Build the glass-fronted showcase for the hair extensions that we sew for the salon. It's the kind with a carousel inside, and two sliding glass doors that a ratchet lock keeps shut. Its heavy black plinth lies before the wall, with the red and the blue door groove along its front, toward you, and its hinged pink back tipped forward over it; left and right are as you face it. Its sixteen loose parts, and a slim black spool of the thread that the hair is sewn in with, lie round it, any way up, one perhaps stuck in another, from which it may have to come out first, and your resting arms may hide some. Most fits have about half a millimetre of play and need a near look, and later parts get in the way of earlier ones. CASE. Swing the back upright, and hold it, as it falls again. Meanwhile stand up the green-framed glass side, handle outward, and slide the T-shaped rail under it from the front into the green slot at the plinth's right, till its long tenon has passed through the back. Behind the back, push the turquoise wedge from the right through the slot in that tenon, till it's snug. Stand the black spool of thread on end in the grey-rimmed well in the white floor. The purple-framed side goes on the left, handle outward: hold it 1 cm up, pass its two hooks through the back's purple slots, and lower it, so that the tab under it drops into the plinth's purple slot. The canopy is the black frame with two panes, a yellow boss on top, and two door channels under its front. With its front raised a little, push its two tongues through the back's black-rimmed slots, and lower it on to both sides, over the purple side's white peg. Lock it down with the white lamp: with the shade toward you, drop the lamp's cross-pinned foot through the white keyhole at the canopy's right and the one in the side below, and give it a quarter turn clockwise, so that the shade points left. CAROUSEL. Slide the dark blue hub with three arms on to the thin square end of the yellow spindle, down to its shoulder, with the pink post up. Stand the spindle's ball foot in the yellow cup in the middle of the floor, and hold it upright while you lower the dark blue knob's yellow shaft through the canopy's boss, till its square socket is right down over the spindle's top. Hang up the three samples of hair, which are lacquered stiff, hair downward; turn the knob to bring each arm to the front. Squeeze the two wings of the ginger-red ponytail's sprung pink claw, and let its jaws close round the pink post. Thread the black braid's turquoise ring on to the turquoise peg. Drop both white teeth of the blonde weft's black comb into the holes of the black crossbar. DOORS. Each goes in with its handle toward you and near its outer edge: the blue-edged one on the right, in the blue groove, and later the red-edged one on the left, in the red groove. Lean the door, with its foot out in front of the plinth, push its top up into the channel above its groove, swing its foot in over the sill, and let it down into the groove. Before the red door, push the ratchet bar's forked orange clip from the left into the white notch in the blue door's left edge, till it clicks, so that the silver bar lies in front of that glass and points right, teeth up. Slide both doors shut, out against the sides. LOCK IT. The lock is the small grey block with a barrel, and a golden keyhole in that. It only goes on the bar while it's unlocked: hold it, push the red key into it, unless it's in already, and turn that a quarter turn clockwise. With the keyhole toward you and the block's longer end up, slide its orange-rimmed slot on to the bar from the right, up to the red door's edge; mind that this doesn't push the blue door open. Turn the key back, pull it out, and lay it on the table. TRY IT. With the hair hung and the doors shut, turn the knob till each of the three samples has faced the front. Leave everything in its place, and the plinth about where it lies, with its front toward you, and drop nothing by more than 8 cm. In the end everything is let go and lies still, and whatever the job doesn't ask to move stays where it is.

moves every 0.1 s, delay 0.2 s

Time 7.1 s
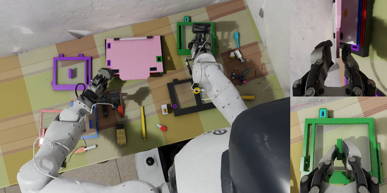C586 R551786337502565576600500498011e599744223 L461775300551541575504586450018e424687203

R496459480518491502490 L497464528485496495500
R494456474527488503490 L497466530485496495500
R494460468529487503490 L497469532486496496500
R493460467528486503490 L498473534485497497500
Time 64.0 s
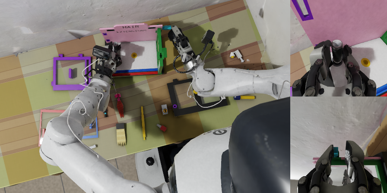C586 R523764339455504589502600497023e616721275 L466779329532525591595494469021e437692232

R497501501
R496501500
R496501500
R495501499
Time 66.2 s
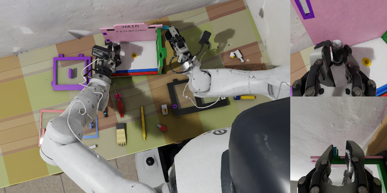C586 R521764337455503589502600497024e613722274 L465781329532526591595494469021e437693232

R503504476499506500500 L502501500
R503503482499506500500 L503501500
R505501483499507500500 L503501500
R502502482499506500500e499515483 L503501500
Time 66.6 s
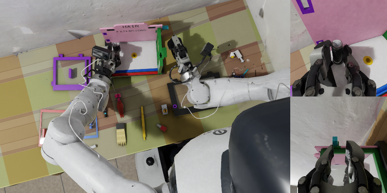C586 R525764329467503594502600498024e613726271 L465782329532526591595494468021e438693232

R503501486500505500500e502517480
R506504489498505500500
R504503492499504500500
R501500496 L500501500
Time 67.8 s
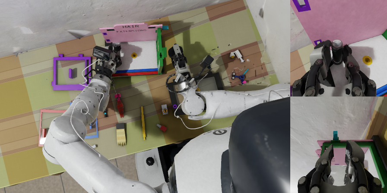C586 R525763322474502597501600498024e613734260 L466782329533526591594494468021e439694232

L500501501
L500501500502500500490
Re503507486 L500500499504500500490
Re504508485 L500501499504500500490
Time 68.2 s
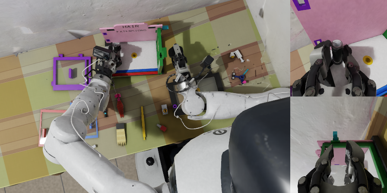C586 R526765322475504597501600497024e614736257 L466783329532525591595494468021e439695232

R502503499 L500501499504500500490
L500500498505500500490
L501500498505500501490
L501502499
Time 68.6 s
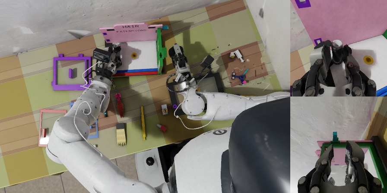C586 R526765322476504597501600496024e614737254 L466783328532520593595496468021e440698232

Re502505488 L500503500
Re502505490
R502502500
hold
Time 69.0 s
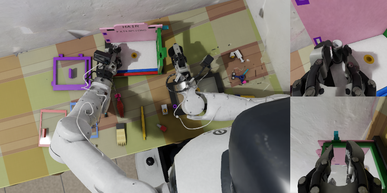C586 R526765321475504597501600497024e615738252 L466784328532518593595497468021e441700232

hold
hold
hold
hold
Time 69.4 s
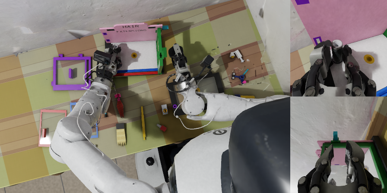C586 R526765322475503597501600497024e615738252 L466783328532518593595497468021e441700232

hold
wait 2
L500500500500500500516
L500500500500500500516
L500500500500500500513
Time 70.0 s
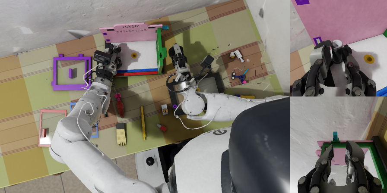C586 R526765322475504597501600497024e615739251 L466783328532518593595497468022e441700232

hold
hold
hold
hold
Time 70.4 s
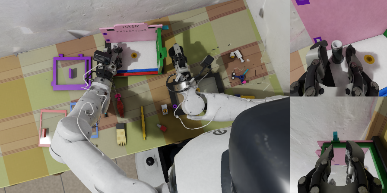C586 R526765321474507596505600494025e618738251 L466783327532519593595497468035e439697230

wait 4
R498505482491494492507 L497495488496500501500
R497510464483487484507 L493490476493500502500
R496509455481485483512 L480488473492498502500
R497509455481485483508 L474490475492496501500
R495508456482484483511 L461494479494493501500
R496507458484485482508 L452497482495491501500
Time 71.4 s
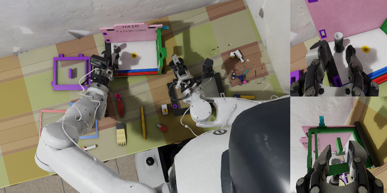C586 R524770306463538585530591472037e625737252 L459780318529529591595496470035e433690225

R493504464489484483505 L446500482495490501500e485492471
R492502470493483484500 L447500482495490501500e487493469
R492501477498482485500 L446500481495490501500
R490499481502481487500 L447499482495490501500
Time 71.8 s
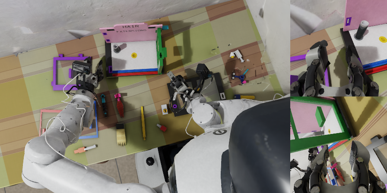C586 R522774290459564565561572467045e627734255 L439780311517536592599496483035e427684216

R490498487506482488500e491484529 L445499483495490501500
R489497490509482489500e488479534 L446499482495490501500
R488494496513480490500 L466499489497494501500e496497485
R488495497514479491500 L489499496e498501491
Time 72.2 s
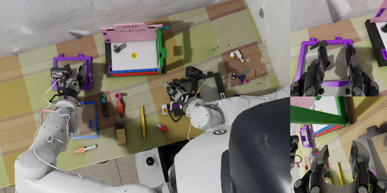C586 R517773283454568557581559495045e624728265 L416781304504543590600496498035e423682209

R489495500516479492500
R488495502518478492500e482460539
R491495504518477492500e480452540
R493494506519476493500
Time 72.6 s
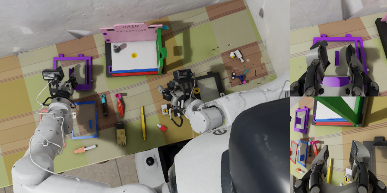C586 R512772281445562556583548528045e621718276 L414780304503543590600496499035e423682206

R498496505517477493500
R502498503514477492500
R507499503513477492500e485444521
R511500503513476491500e484442517
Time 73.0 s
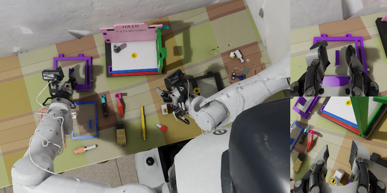C586 R510770281432557546568527568045e614697288 L414780303503544590600496499035e423682206

R520503503511473489500
R528505502509471488500
R539508503507472486500
R545510503504473485500
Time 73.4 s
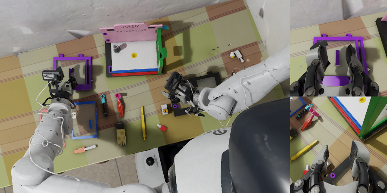C586 R516772279426562526541511590045e611678293 L414780303503544590600496499035e423682206

R550511503502473484500
R552512504502474484500e488459493
R553512504502475484500e483467492
R554513503501474484500
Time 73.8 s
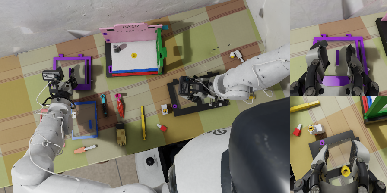C586 R538778275438579494498506600045e609658292 L414780303503544590600496499035e423682206

R531508506501486491500
R509502508502498497500
R501500503
R501500502
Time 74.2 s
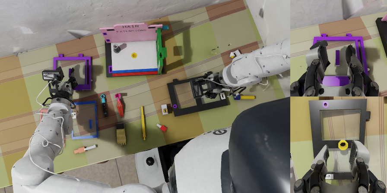C586 R549780275449585485481506598045e605653290 L414780303503544590600496499035e423682206

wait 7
R500508501 L500509500
R500515502 L500516499
R500517500499499500500 L502517499499500501500
R500513499 L501513500
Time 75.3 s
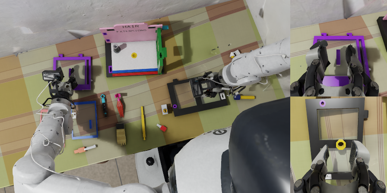C586 R549783277449585485481506598045e604654291 L414784303503544590600497499035e424683208

R500511498 L501510501
R500510498 L500508501
R501508498 L501507501
R501507498 L501506501
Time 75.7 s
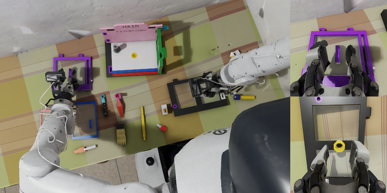C586 R549788277449585484481506598045e603659292 L414789302502544590600498499035e425687210

R500507498 L501506501
R500507499 L500506501
R500507499 L501506502
R500504498 L501503502
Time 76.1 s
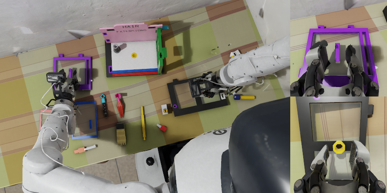C586 R549790277449585485481506598045e603661292 L414791302502544590600498499035e426689211

R500502498499500500460 L501501501501500499464
R500501498499500500460 L500500501501500499464
R500501498499500500469 L501500501500500500478
R500501499500500500475 L501499502500500500490
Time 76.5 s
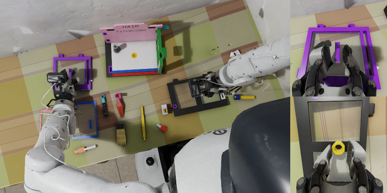C586 R549791277449585484481507598026e603662292 L414792302502544590600497499011e426690212

R500501499500500500475 L501500502500500500490
R500501499500500500475 L500500501500500500490
hold
hold
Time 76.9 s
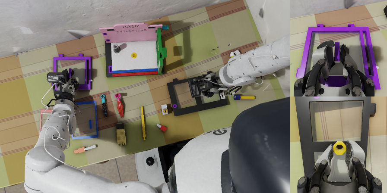C586 R549791277449585484481507598026e603660292 L414792303502544590600497499011e426688211

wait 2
R500487499 L500486500
R500473499 L500472500
R495462498 L497463502505494502490
R489459495500501501490 L498462502508490503490
R480456489500502501490 L502463501511485505490
R475453485500503501490 L500462502514479507490
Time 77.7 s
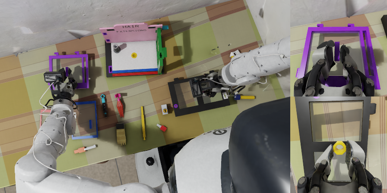C586 R548778276450585484482507598026e604651289 L414780302494541591600500506011e423683207

R471452484 L504465501515478506490
R471453485500501501490e494463479 L504466500516478506490e504519499
R469456494500502501490e493468479 L502469502519478499490e506524500
R467459502501501501490 L498471502522479492490
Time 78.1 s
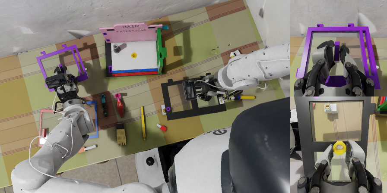C586 R536758270449585486487509599026e604636282 L410761303456514589590503544011e424686204

R467466511501501501490 L494477503521484489490
R467471517501502501490 L494481504520488487490
R468476524 L491485503518491488490
R467478527501501502490 L492487504516493488490
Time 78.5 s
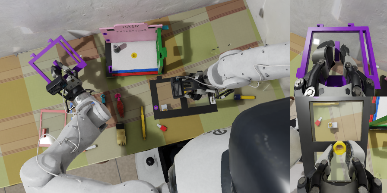C586 R526747274449585488490509599026e601629278 L407753303438500579577476560011e426692205

R465482534501502501490 L490489503516494487490e503511492
R464484537500502501490 L491488503517495486490e503511490
R463485539 L488491501518494483490
R464485540500502501490 L488490503519495482490
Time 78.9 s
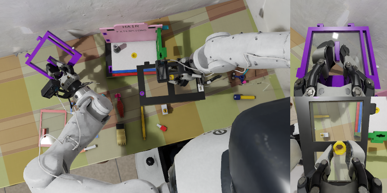C586 R513740287449585489493508599026e596630278 L403749304431496573563448557011e427696205

R464485540500503501490 L488489504520496482490
R463485541 L487490504521497481490
R477491523 L487491503520498481490e501505489
R491497507 L487491503519498481490e501505487
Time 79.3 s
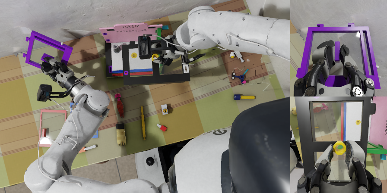C586 R499734304449585490495509600026e590636280 L399746305426497568540417540011e427697203

R499500498 L490494501518499482490
R498499499 L494494502517501484490
R498499499 L497496502514503485490
R499499498 L499496502513504486490
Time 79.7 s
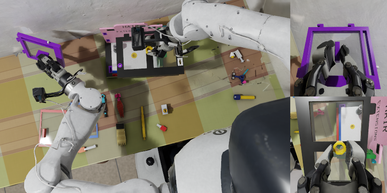C586 R497733307448585491496508600026e587638280 L395744307426501567513402516011e427698199

L502497502512506488490
L504499502511507489490
L510502502510510490490
L515504502511513490490
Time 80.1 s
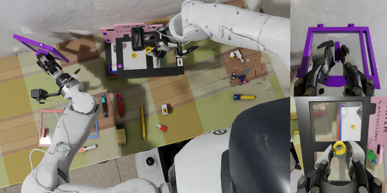C586 R497733306448585491495508600026e587639280 L397745308432503573493400499011e426696196

L522508501508516492490
L526511500506518496490
L532515499504522500490e504508486
L536519498502524503490e505511487
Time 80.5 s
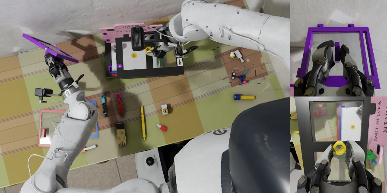C586 R497733306448585491495508600026e587638280 L407747310452500588479403489011e426696191

L540521497501525505490
L544522499500527508490
L546523499500528509490
L546522499500527508490
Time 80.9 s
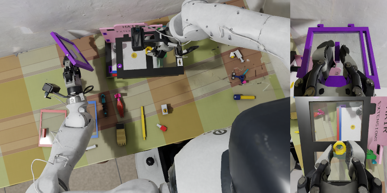C586 R497733306448585491495508600026e587638280 L427756310490496599483402495011e428700189

L545520500500527509490e511520505
L545520501500528509490e514523508
L525519505500516505490
L509517511501507503490
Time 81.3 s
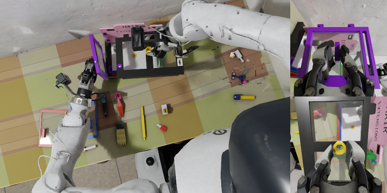C586 R497733306448585491495508600026e587638280 L450765309534498594495400500011e431706192

L503507509501503501490
L500500504
L499498501
hold
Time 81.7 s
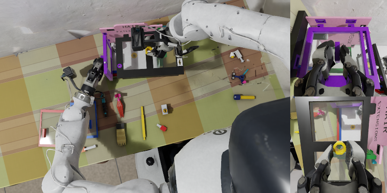C586 R497733306448585491495508600026e587638280 L453770312540499592497400500011e435712196

hold
L499499501
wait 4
L499500500
L498501500
L498501501
L500501503
L501500504
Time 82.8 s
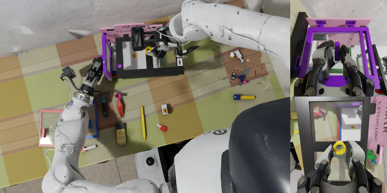C586 R497733306448585491495508600026e587638280 L452770312540499592497400500011e435712196

L501500504e505507497
L500500503e506507497
L499500502
L500501504501499501490
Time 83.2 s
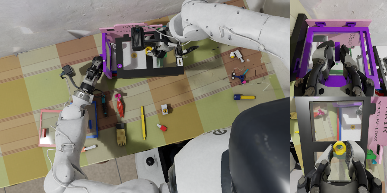C586 R497733306448585491495508600026e587638280 L452769314540498592497400499011e436713197

L500502505
L500500504
L500500504
L500501506e507508502
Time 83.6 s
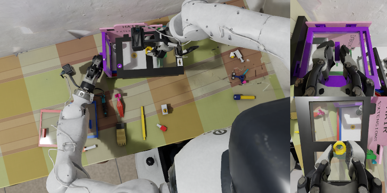C586 R497733306448585491495508600026e587638280 L452770315539498592498400499011e437715197

L500501504e508508501
hold
hold
hold
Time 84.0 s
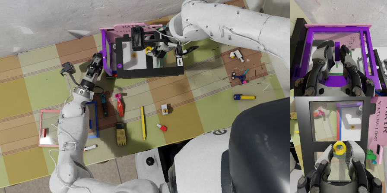C586 R497733306448585491495508600026e587638280 L452770317539498592498400498011e439717198

hold
L500501501501501500490
L500501503
L499500504
L500500502
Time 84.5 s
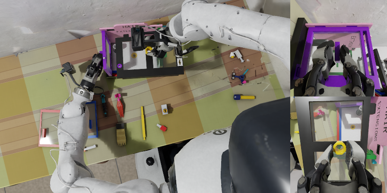C586 R497733306448585491495508600026e587638280 L452770317540497592498400498011e439717198

hold
L500500502
L500502502
L500504502e507507500
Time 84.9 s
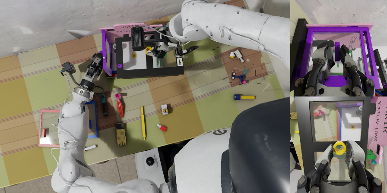C586 R497733306448585491495508600026e587638280 L452771317540497592498400498011e440718199

L500505502e508508500
L500503501
hold
hold
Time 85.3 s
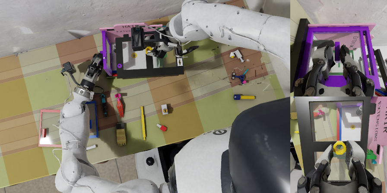C586 R497733306448585491495508600026e587638280 L452772317540497592498400497011e442720199

hold
L500500501499500500524
L500500501499500500524
L500500500500500500518
hold
